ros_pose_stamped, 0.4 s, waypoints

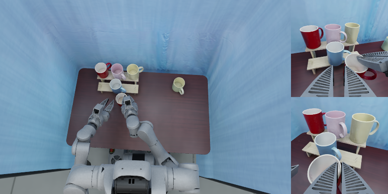R 476 87 140, 73 21 -65, 29 -96 1, 9. L 432 193 170, 78 -26 -57, -30 -95 2, 29. Camera 67 -41 1412, 31 0 -95, 2 -100 1
right_pose: {position: {x: 0.4756, y: 0.0874, z: 0.1399}, orientation: {x: -0.898, y: -0.133, z: -0.415, w: 0.057}}
right_gripper: {position: 0.0095}
left_pose: {position: {x: 0.4316, y: 0.1925, z: 0.1698}, orientation: {x: 0.877, y: -0.130, z: 0.457, w: 0.078}}
left_gripper: {position: 0.0285}

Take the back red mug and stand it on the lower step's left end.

right_pose: {position: {x: 0.4707, y: 0.1027, z: 0.1340}, orientation: {x: -0.903, y: -0.134, z: -0.405, w: 0.055}}
right_gripper: {position: 0.0000}
left_pose: {position: {x: 0.4390, y: 0.1894, z: 0.1669}, orientation: {x: 0.880, y: -0.147, z: 0.446, w: 0.076}}
left_gripper: {position: 0.0292}
